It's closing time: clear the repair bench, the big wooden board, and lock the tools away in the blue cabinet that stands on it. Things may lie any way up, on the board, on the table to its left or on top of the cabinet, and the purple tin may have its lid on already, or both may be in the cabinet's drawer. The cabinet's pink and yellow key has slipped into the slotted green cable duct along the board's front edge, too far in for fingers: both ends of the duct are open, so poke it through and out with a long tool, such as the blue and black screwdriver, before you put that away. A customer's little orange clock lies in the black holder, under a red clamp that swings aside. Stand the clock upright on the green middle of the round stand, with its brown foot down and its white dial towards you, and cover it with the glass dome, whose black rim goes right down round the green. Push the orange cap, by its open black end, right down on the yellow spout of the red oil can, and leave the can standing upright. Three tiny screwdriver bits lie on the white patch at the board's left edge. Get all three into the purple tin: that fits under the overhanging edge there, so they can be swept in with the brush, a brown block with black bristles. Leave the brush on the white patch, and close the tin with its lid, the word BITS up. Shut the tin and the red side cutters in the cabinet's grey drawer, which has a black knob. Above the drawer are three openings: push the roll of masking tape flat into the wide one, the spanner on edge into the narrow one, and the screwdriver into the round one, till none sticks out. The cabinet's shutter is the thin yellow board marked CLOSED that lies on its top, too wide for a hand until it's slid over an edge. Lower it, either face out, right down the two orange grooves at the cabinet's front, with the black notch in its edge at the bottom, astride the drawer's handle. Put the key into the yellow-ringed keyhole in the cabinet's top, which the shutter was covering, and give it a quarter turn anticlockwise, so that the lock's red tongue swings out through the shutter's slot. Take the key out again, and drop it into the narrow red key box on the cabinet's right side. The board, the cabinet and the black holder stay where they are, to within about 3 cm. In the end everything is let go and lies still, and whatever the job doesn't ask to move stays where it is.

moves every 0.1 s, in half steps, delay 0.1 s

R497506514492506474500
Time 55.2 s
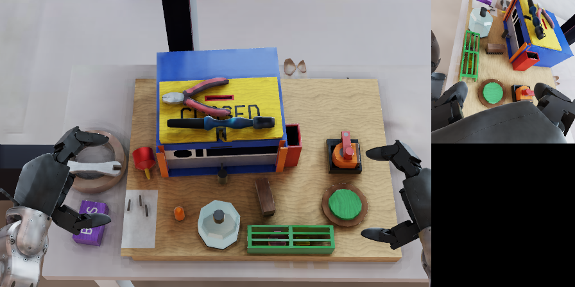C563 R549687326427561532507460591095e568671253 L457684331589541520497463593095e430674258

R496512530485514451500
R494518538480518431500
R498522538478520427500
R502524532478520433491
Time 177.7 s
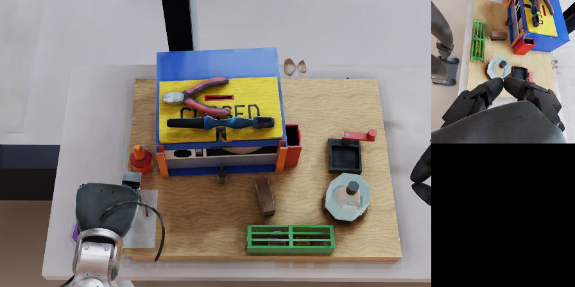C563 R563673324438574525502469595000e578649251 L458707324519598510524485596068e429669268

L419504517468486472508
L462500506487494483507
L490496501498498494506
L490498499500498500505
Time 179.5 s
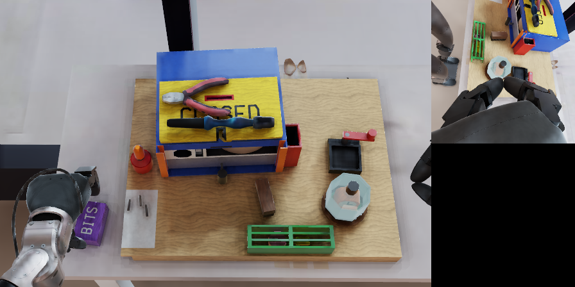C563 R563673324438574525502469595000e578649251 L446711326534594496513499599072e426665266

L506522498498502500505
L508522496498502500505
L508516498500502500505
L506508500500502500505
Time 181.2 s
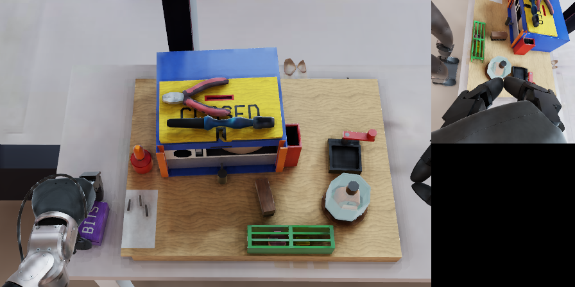C563 R563673324438574525502469595000e578649251 L447714326533594496514499599063e427667266

L474474508500490500490
L451480517502478500490
L455490515502480500490
L453496513502480500490
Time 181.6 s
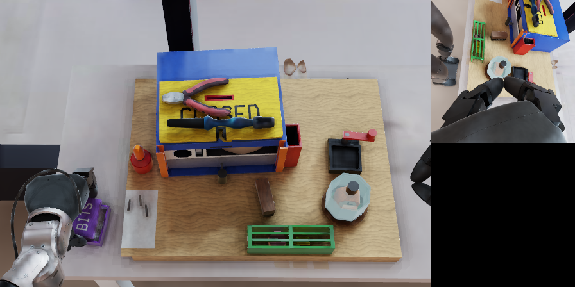C563 R563673324438574525502469595000e578649251 L444712326533594497510499599063e426666266

L455500513502482500490
L453500515502480500490
L461500512502484500490
L473496512502488498490
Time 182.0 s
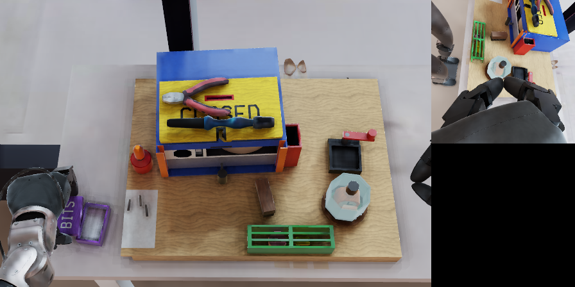C563 R563673324438574525502469595000e578649251 L437713328533594500500500600063e426666266

L483500511502492498490
L491504511502494498490
L490508509
L490510507
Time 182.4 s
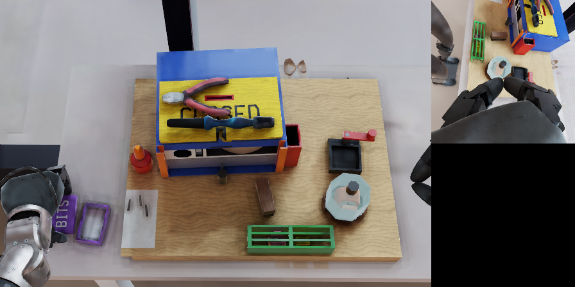C563 R563673324438574525502469595000e578649251 L435714328534594501497500600063e427666267

L492512504
L492506504
L492500506
L492496506
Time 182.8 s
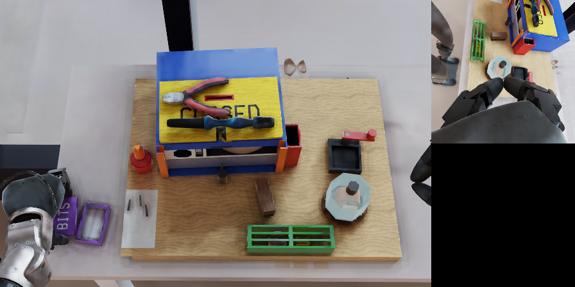C563 R563673324438574525502469595000e578649251 L434717328534594501496500600063e428668267

L494494506
L494494504
L494494504
L494494504
L494496504
L496496502
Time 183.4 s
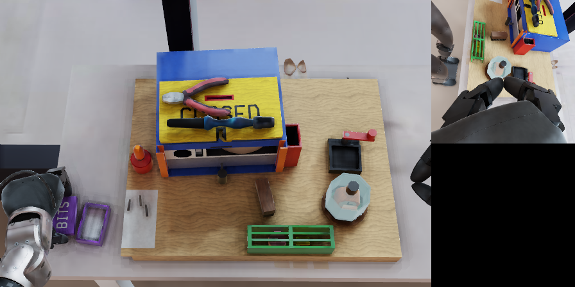C563 R563673324438574525502469595000e578649251 L434717329534594501496500600063e428668267

L496498500
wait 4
L498506500
L496512500
L494516498
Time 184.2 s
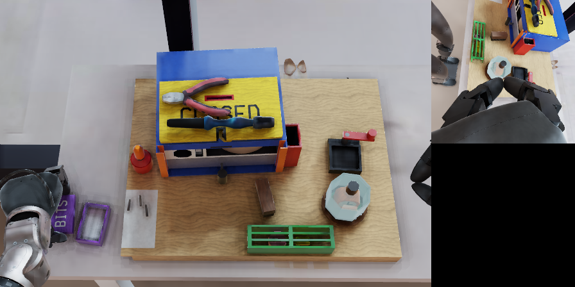C563 R563673324438574525502469595000e578649251 L433716329534594502495499600063e428667267

L498510500
L502506500
L504504500
L506504500
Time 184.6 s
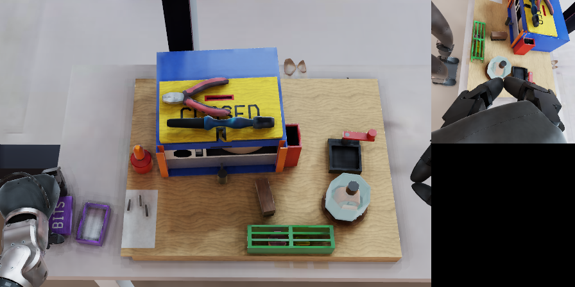C563 R563673324438574525502469595000e578649251 L432717329534594503495499600063e428668267

L506504500
L506504500
L504504500
L502502500
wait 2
L500500500500500500515
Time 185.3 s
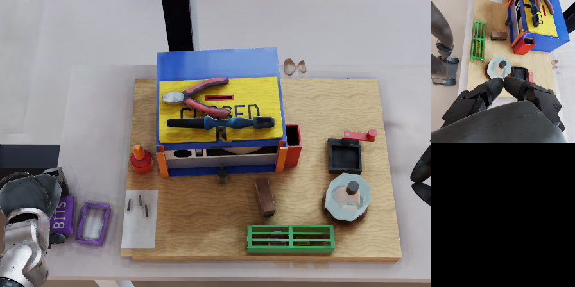C563 R563673324438574525502469595000e578649251 L433718329534594502495499600063e428668267

L500498500500500500515
L500498500500500500511
L500498500500500500508
L500498500500500500507
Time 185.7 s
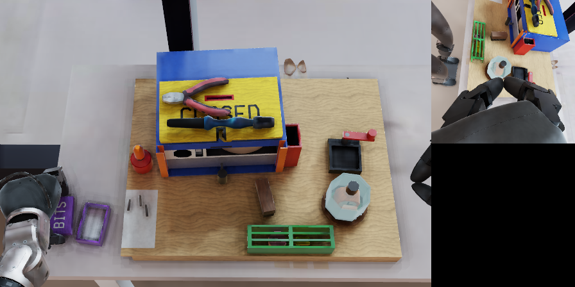C563 R563673324438574525502469595000e578649251 L433718329534594502495499600066e428668267

L500498500500500500506
L500498500500500500506
L498500500500500500506
L498482498500500500505
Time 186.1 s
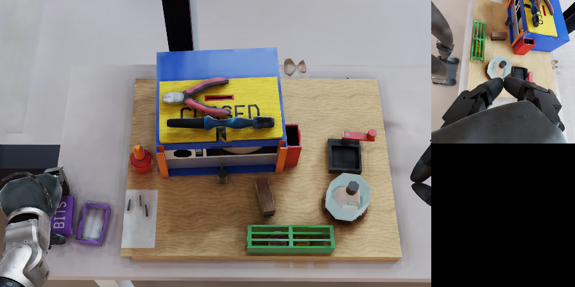C563 R563673324438574525502469595000e578649251 L433718329534594502496499600067e428668267

L498462498500500500505
L545462487500524498510
L591472479500544494510
L575486480500536494509
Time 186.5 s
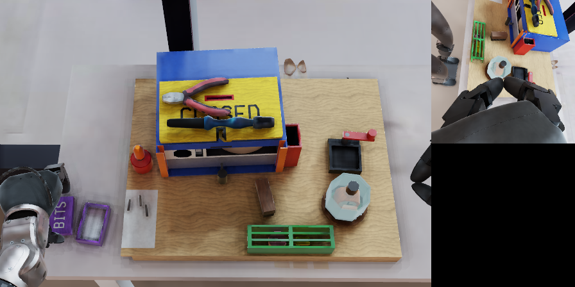C563 R563673324438574525502469595000e578649251 L437713328534594500503499600069e426666266

L535496490500520498508
L506500496500504500507
L500500498500502502506
L496500500500500502505
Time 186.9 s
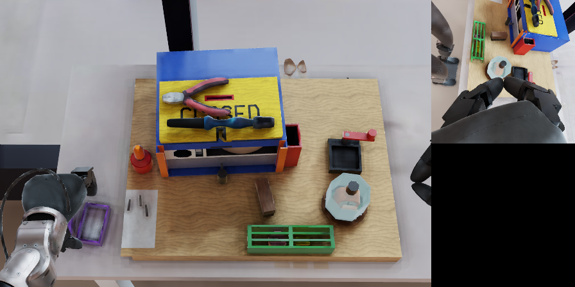C563 R563673324438574525502469595000e578649251 L444712326536593495516499599072e426665265

L496500500500500500505
L498500500500500500505
L498500500500500500505
L498500500500500500505
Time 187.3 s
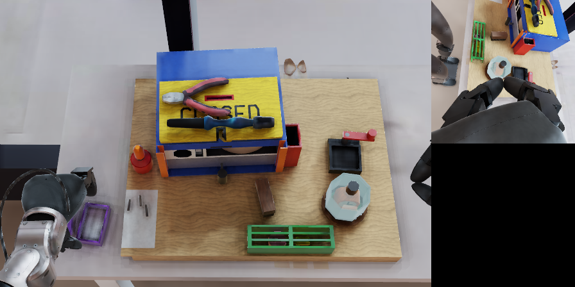C563 R563673324438574525502469595000e578649251 L444712326535593495516499599073e426665265

L500510500500500500505
L502518500500500500505
L504522500500500500505
L506516500500500500505
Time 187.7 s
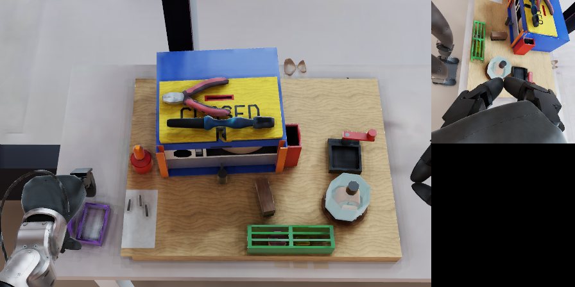C563 R563673324438574525502469595000e578649251 L444713326535593495515499599073e426666266

L506512500500500500505
L506514500500502500505
L506518500500502500505
L506518502500502500505
